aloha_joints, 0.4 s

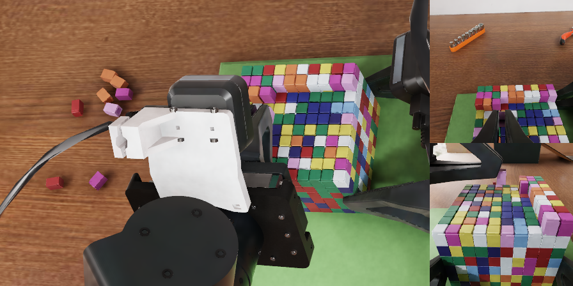R joints 15 135 48 58 -74 -28, 326 10 28, -2 99 -14, 100 2 0, 81. L joints -50 98 21 49 -47 -20, 313 68 89, 94 0 -33, 0 -100 -2, 6. Camera 25 -203 698, 37 41 -83, 18 -91 -37
[-0.880, 1.717, 0.373, 0.862, -0.819, -0.343, 0.06, 0.269, 2.353, 0.835, 1.011, -1.293, -0.496, 0.85]

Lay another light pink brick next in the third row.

[-0.878, 1.719, 0.396, 0.877, -0.828, -0.337, 0.03, 0.269, 2.353, 0.835, 1.011, -1.293, -0.496, 0.83]
